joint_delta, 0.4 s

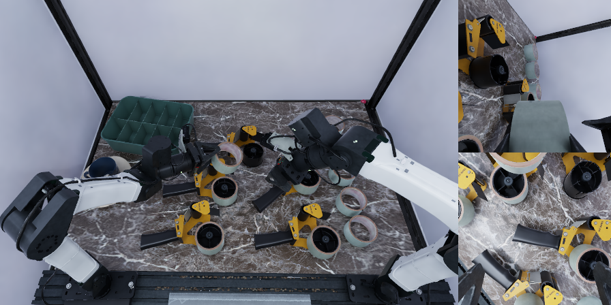R joints 49 89 86 -54 -4 -7, 263 -102 234, 31 45 -84, 81 -59 -1, 94. L joints -36 95 46 33 24 -70, 346 79 181, 50 -83 -25, -6 -32 95, 48. Camera -121 12 860, 57 3 -82, 2 -100 -2

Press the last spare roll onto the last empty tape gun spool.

R544597623453542551501 L419566451710430372484
